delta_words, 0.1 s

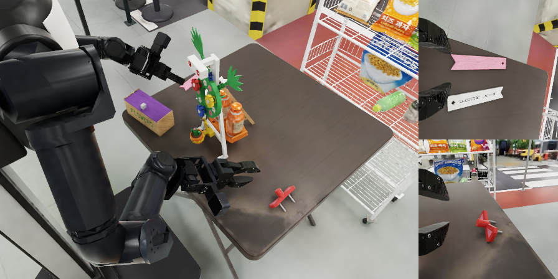R 140 867 554, 81 50 31, -46 87 -19, 39. L -130 902 1042, 46 76 46, 76 -6 -65, 56. Camera 820, 0 78 63, 100 0 0

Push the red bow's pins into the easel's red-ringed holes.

R right 35 down 28 near 26 tipaway 5 cw 3 tipleft 7 close 1 L left 1 down 24 away 14 tipaway 1 ccw 1 tipleft 3 open 1
